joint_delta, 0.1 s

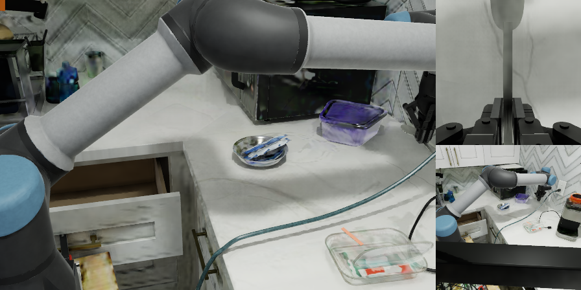R joints -177 -33 39 -97 -85 100, 203 -839 356, 8 0 -100, 12 99 1, 7. Camera -577 -183 813, 86 -20 -47, -22 -98 0

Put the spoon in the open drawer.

R499495501500500499493
